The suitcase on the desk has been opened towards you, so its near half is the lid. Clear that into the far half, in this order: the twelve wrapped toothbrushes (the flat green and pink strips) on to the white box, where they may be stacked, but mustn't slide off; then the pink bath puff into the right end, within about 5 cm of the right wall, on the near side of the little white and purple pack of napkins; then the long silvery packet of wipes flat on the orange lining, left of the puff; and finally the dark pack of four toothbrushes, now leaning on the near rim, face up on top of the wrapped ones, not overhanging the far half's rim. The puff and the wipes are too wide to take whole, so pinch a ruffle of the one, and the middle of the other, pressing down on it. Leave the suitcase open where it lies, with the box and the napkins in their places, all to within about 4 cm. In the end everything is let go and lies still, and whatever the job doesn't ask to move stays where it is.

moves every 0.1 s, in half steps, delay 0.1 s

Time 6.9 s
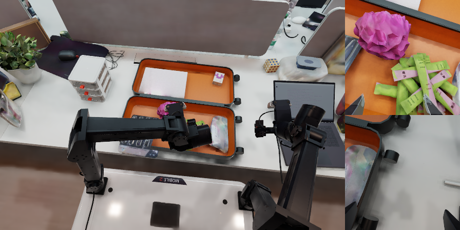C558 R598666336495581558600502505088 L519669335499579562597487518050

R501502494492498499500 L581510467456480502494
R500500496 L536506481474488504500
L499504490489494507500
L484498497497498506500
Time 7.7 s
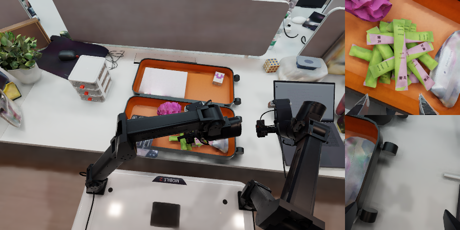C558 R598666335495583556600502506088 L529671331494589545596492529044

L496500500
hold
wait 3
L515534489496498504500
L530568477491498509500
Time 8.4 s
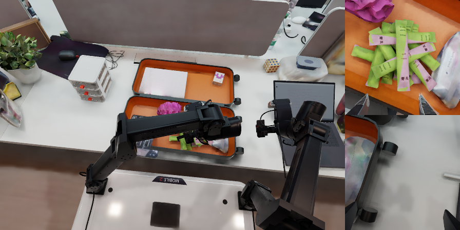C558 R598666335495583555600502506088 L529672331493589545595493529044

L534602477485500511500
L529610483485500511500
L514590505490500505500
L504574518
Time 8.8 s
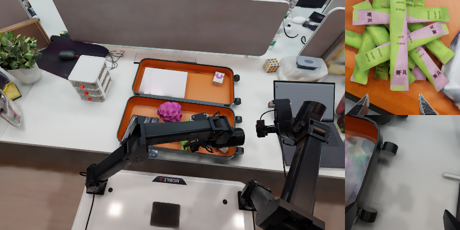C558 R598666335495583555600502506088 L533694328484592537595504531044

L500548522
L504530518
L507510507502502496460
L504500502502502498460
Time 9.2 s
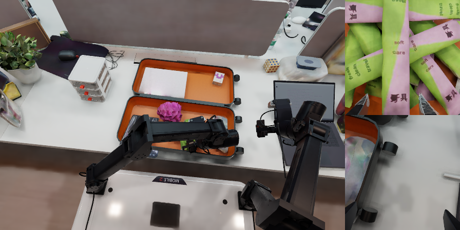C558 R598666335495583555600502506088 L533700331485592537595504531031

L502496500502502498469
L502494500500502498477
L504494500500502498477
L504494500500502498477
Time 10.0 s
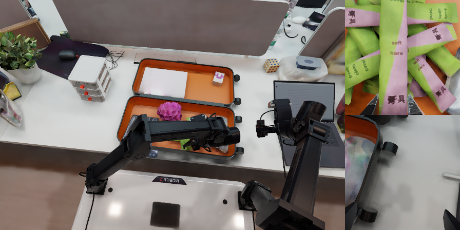C558 R598666335495583555600502506088 L534693332487592537595501530023

L494456497
L492490497499500506490
L494510497499500506490
L498508498
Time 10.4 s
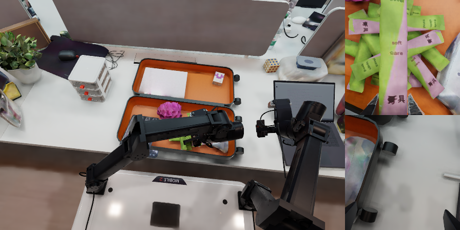C558 R598666335495583555600502506088 L534686331487592537595501530023

L500506498
L500506498
L498506498
hold
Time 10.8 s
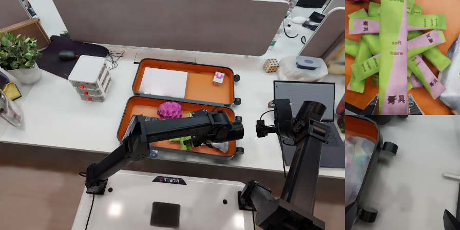C558 R598666335495583555600502506088 L534687331486592537595502530023

hold
hold
hold
L481492536502506500490
L460486572504512500490
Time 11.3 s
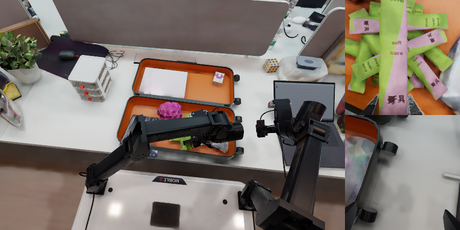C558 R598666335495583555600502506088 L532688332485592537596504528023

L444472611506518499490
L441466628508522497490
L439468628510526499490
L441470626510528499490
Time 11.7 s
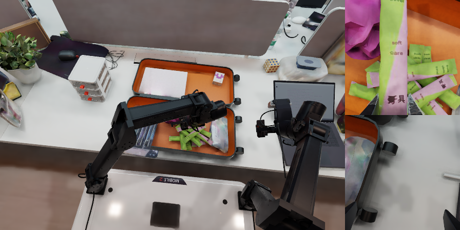C558 R598666335495583555600502506088 L520684353490591539598503519023

L441468626508528499490
L441468624508528499490
L439470622508530499490
L441470622508530499490
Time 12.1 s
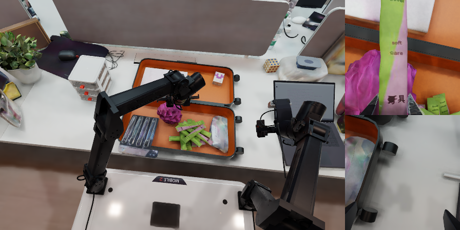C558 R598666335495583555600502506088 L505678380497590544600502503023

L441470624508528499490
L443468624508528499490
L450476611506526499490
L456482596506524499490
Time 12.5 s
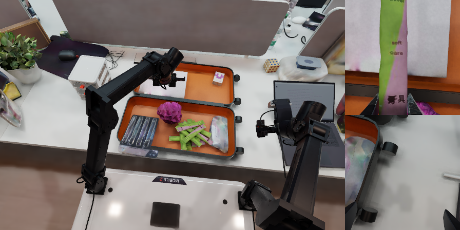C558 R598666335495583555600502506088 L495674399503588547600502491023

L481488554504518500490
L498494520502510500490
L508496501
L506498501
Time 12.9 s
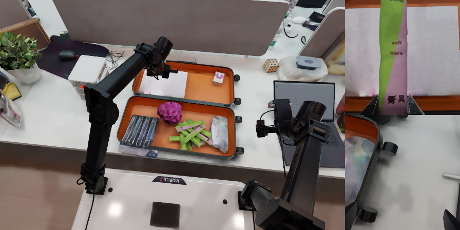C558 R598666335495583555600502506088 L492673406506588547599502484023

L502498504
L503496506
L503496506
L502498504
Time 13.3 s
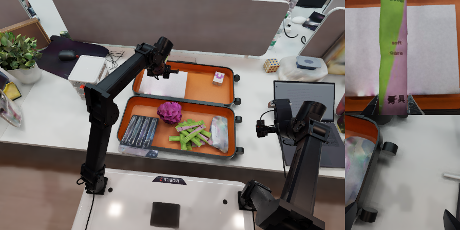C558 R598666335495583555600502506088 L492673406507588547599502483023

hold
hold
hold
hold
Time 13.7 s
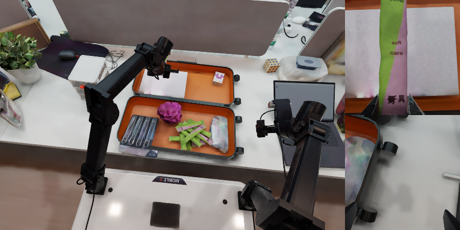C558 R598666335495583555600502506088 L492673406507588548599501483023

L501538510
L502578520
L502600520
L504602518502498498490
L503584512
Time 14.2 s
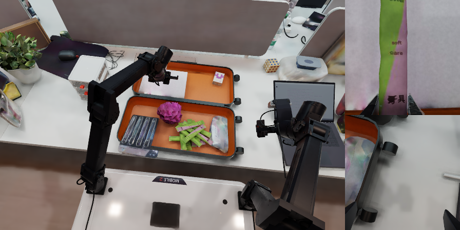C558 R598666335495583555600502506088 L492690408506588546599502484023

L505568508
L505546506
L503538506
L502520504502498500514
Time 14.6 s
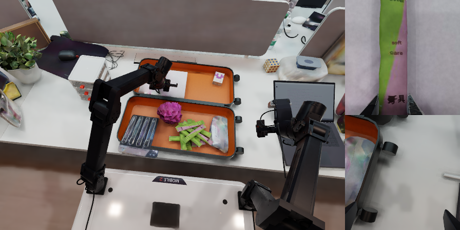C558 R598666335495583555600502506088 L492701409507588547599501484024

L502508502500500500509
L500502502500500500507
hold
hold
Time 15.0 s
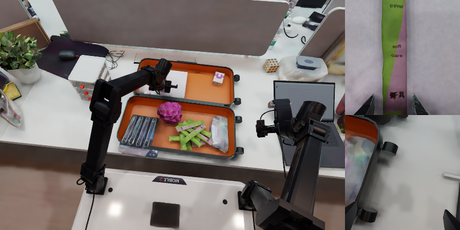C558 R598666335495583555600502506088 L492702409507588547599501484032

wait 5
L499468492
L499434484
L508418453500516500500
L520416430500534500500
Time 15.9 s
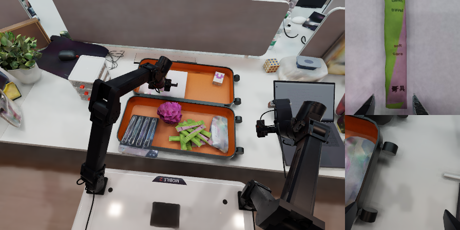C558 R598666335495583555600502506088 L493691405509587548598501479032

L534442403498552502500
L542462388496560504500
L548472381496564504506
L548472381496564502506
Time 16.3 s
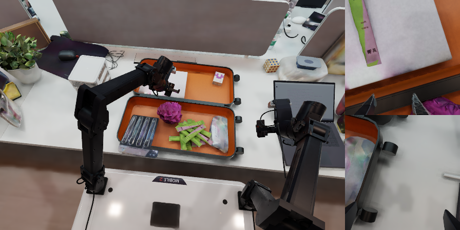C558 R598666335495583555600502506088 L499684387522588542586502450034

L546474382496564502506
L546478380496564502500
L548480379496564504500
L545482378496564504500
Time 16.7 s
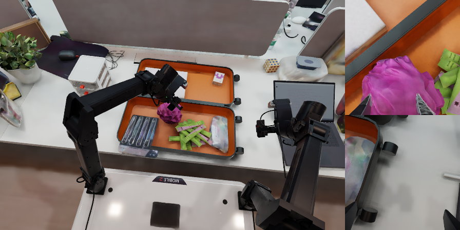C558 R598666335495583555600502506088 L508679366535589528560502420039

L539486392498556502500
L532488405496548502500
L515494444498528502500
L504498474498512500500
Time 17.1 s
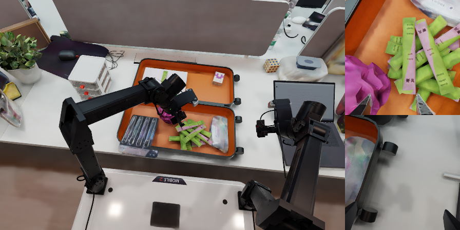C558 R598666335495583555600502506088 L515677349541590515533501406039

L497498494
L498500496
L498498496
L500498496
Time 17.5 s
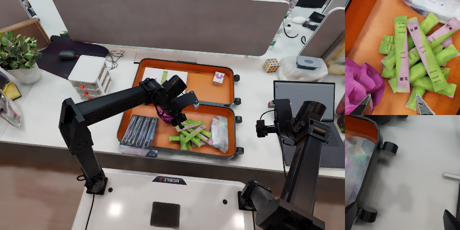C558 R598666335495583555600502506088 L515677349541590516533501406039

L500498496
hold
hold
hold
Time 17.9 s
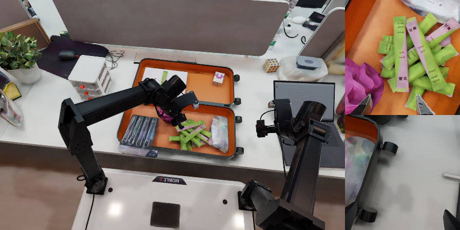C558 R598666335495583555600502506088 L515677348541590515533501406039

hold
L523522512492500499500
L548542524484498497500
L571568534473496494500
L584576539471492493500
L579576529473492490500
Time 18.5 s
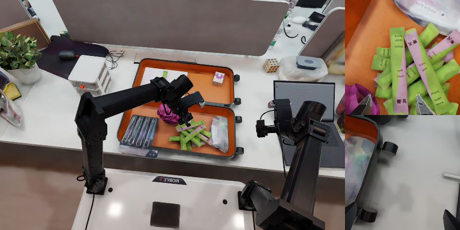C558 R598666335495583555600502506088 L528690354543590502534485407039

L566572518477494492500
L549558510485496493500
L539550505494498497500
L528538502
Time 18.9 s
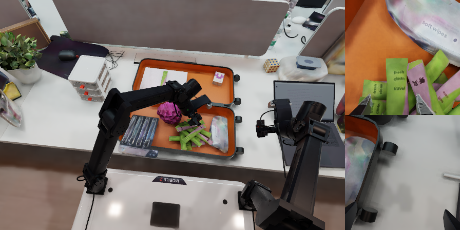C558 R598666335495583555600502506088 L536701356545589495536477409039

L524530498
L514518501500498498460
L508508501500498500460
L504506500500498500474
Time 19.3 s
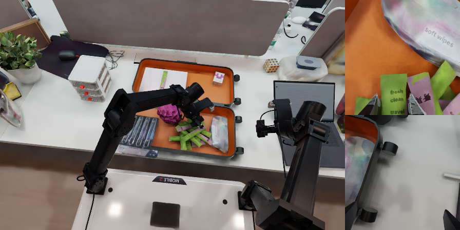C558 R598666335495583555600502506088 L538704356546589495535477409024

L502504500500498500476
L502504502500498500476
L502504502500500500476
L502484502
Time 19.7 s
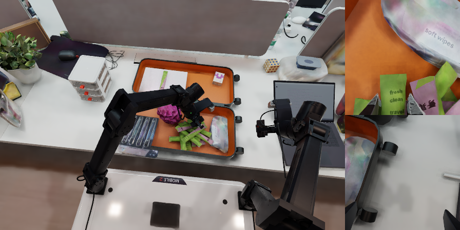C558 R598666335495583555600502506088 L538704356546589495536476410024

L500464500
L500440498
L498424498
L498444498
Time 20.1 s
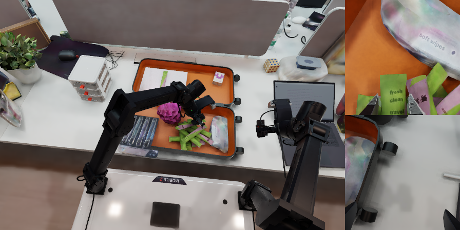C558 R598666335495583555600502506088 L539695356546588495535476409024

L494476497
L494500497
hold
hold
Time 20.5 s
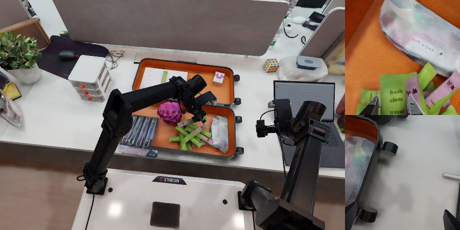C558 R598666335495583555600502506088 L538693356546589495536476410024

hold
L476480524502488504490
L456460550504478504490
L431454584508466503490
L419458604510462505490
L413474608509462507490
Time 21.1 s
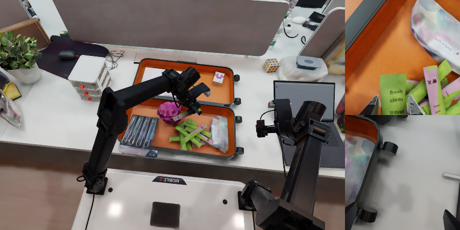C558 R598666335495583555600502506088 L528686369544590506551481416024

L411480606509462507490
L411484604508462505490
L411488606508462505490
L411494606510462505490
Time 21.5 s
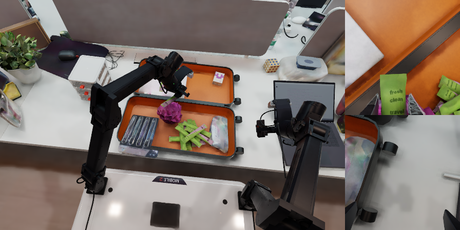C558 R598666335495583555600502506088 L509682392536590523573488433024

L411500606512462505490
L413502608514462503490
L414500612516460503490
L414504612516460503490
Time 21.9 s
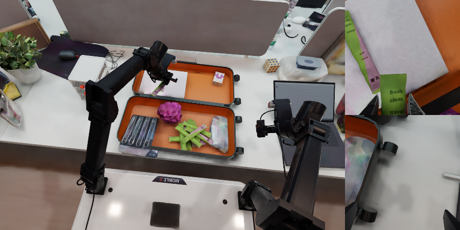C558 R598666335495583555600502506088 L492683412526589538588494452024

L413508610518460500490
L413516610522460498490
L414522612526460498490
L432540592514466503490
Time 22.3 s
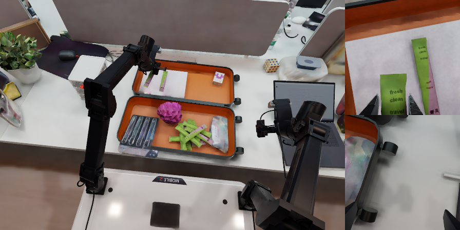C558 R598666335495583555600502506088 L478686429517584552596498472024

L450556569501472506490
L475564532492484505490
L487564507488492505490
L494548503490496505490
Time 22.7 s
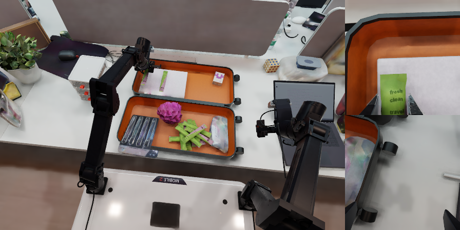C558 R598666335495583555600502506088 L472699437508586550599501483024

L496538502490498505490
L498522502494500503514
L498510500498500502509
L496502502500498502507
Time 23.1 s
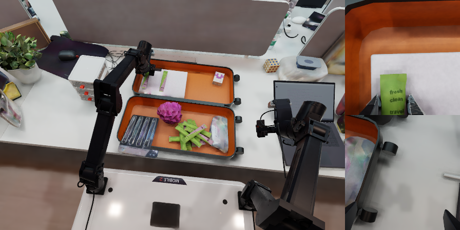C558 R598666335495583555600502506088 L472702437507588547599501484033

L496502502
hold
L498504502
hold
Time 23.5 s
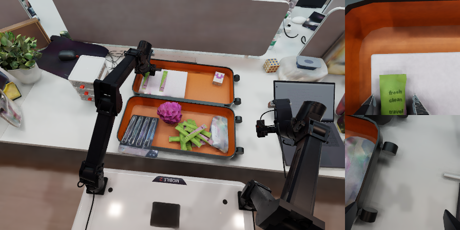C558 R598666335495583555600502506088 L472702437507588547599501484033

hold
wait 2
L497466492
L496430482
L515420446500510500500
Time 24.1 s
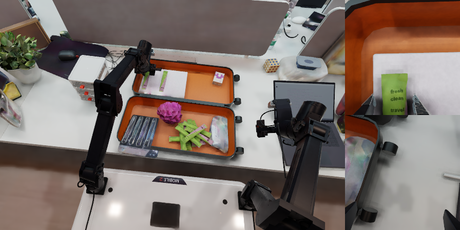C558 R598666335495583555600502506088 L471699436506588546599502484033

L535420417500520498500
L557438397502528498500
L566456388502530498500
L570468383502530498500
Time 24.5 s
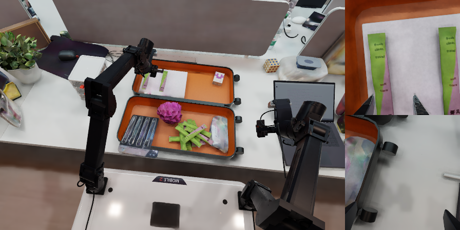C558 R598666335495583555600502506088 L478689417510589544596503472033

L570470385504530496500
L568470386504532496504
L566472384502532498500
L566476384500530498505
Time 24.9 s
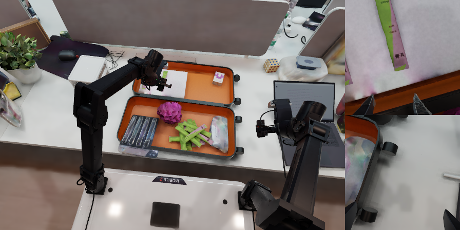C558 R598666335495583555600502506088 L491685394518589541589503454036

L566480382500530498500
L564482380500530498500
L564482380500528498500
L564482382500528498500
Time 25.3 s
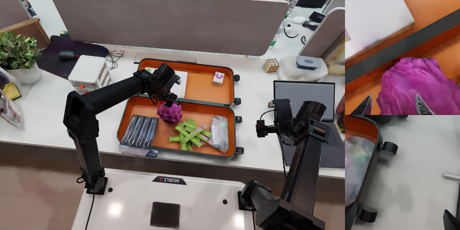C558 R598666335495583555600502506088 L503682370527590536578502437038

L562484380500526500500
L559486378498526500500
L557488378498526500500
L549490393498524500505
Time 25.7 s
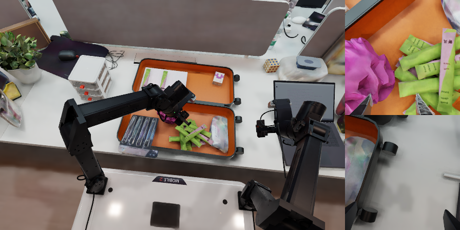C558 R598666335495583555600502506088 L517679345534590529563501422039

L542492406498520500505
L521494448498510500500
L504496480
L496496500
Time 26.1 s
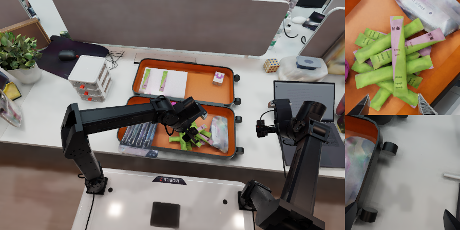C558 R598666335495583555600502506088 L522679335535590526557501418043

L496496500
L498496498
L498496500
hold
hold
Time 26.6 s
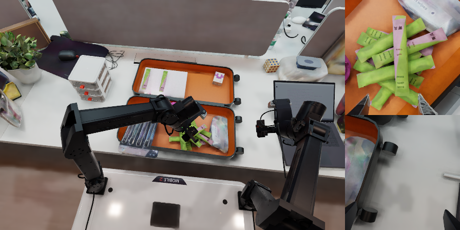C558 R598666335495583555600502506088 L521679336535590526558501418043

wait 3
L527526514510500499500
L555554527518498496500
L576584537526498496500
L578592545530498493500
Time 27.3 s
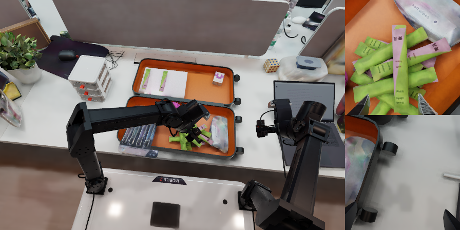C558 R598666335495583555600502506088 L528687339535587533559507419043

L562576545522498494500
L546562540512500495500
L529544530506500495500
L522534524
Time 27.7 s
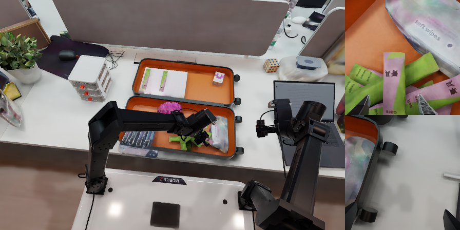C558 R598666335495583555600502506088 L537701346537583541560513421043

L515516511502502498460
L508508505502502500460
L506502501502502500470
L504502500500500500476
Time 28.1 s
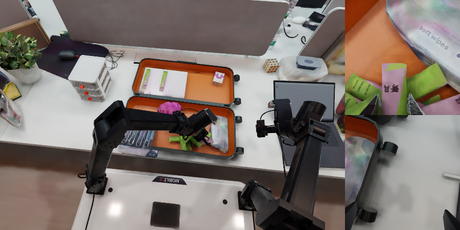C558 R598666335495583555600502506088 L538702348537583542559513421024

L504504500500500500476
L504504500500500500476
L502486498
L502462500
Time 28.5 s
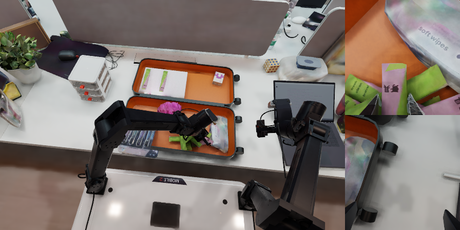C558 R598666335495583555600502506088 L539702348537583542559513421024

L500440500
L498424500
L496448498
L494480497
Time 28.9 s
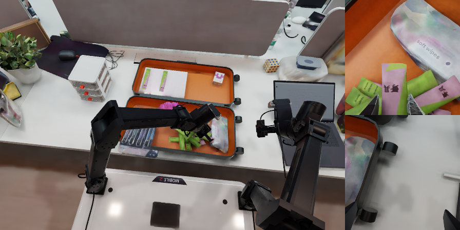C558 R598666335495583555600502506088 L540691348538582542559513420024

L494500497
hold
hold
hold
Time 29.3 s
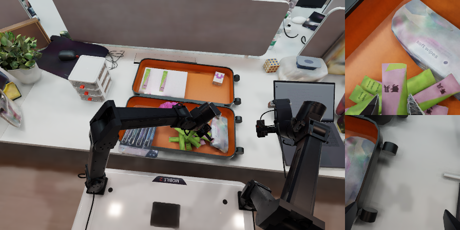C558 R598666335495583555600502506088 L539691348538583542559513420024

hold
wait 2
L485486533500492498490
L472472565500482496490
L457468602499472494490
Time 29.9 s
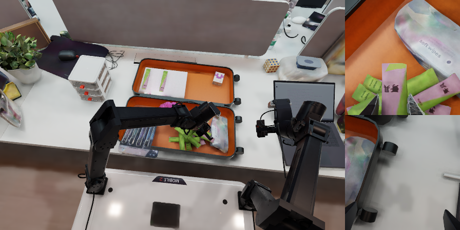C558 R598666335495583555600502506088 L537689353536583543563513423024

L450472615497470494490
L446482619498470496490
L448494617496470496490
L448500615496470496490
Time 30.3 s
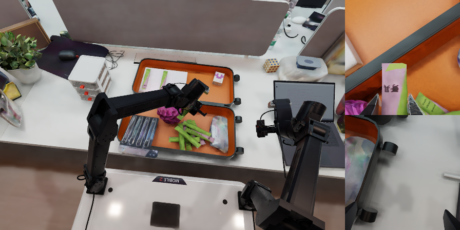C558 R598666335495583555600502506088 L527684376528581551578511439024

L448500615495470494490
L448500615495470494490
L450504615495470494490
L448510615495470494490
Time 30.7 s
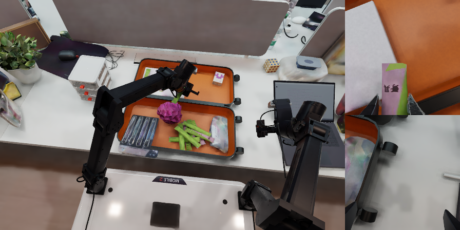C558 R598666335495583555600502506088 L516682403520581556591507458024

L448514615495470492490
L448524615497470492490
L448532613497470492490
L459554582499476494490
